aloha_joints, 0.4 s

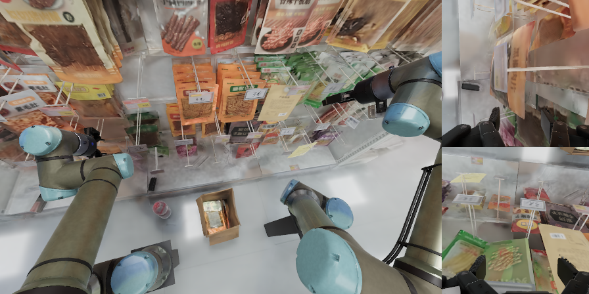R joints 45 -128 111 -96 -70 -42, 374 -420 854, 50 0 -87, -3 100 -2, 87. L joints 90 -98 128 -147 -92 94, 484 494 624, 45 -3 -89, 89 -6 45, 54. Camera 24 160 1314, 45 -20 -87, -25 -96 9
[1.571, -1.713, 2.241, -2.564, -1.610, 1.644, 0.62, 0.791, -2.233, 1.934, -1.673, -1.216, -0.726, 1.00]

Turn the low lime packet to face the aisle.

[1.577, -1.820, 2.242, -2.462, -1.613, 1.649, 0.62, 0.791, -2.233, 1.934, -1.673, -1.216, -0.726, 1.00]
